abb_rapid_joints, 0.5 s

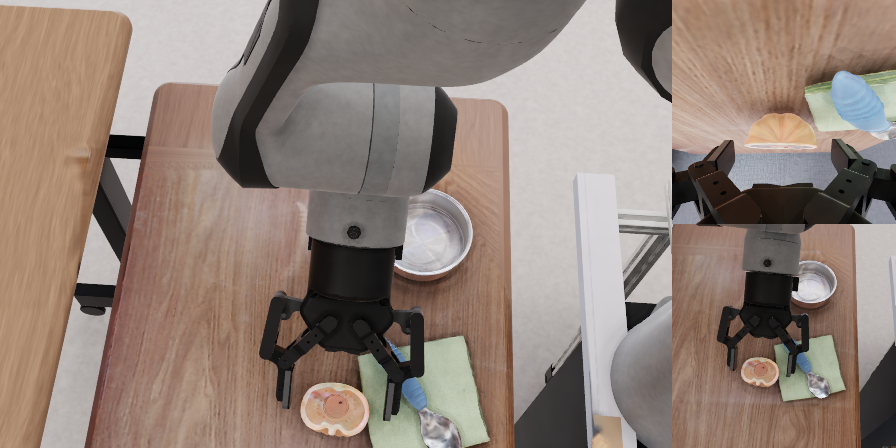R joints 10 18 -29 -153 72 114 -35, 329 48 36, 4 81 -58, -100 5 0, 85. Camera 317 245 792, 3 -45 -89, -100 -7 0
MoveAbsJ [10.5,18.2,-28.9,-152.6,71.8,114.0,-35.3], vmax, fine, tool0;
g_MoveTo 85.0;

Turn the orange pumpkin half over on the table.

MoveAbsJ [10.9,19.0,-29.0,-152.1,72.1,114.1,-35.6], vmax, fine, tool0;
g_MoveTo 30.6;
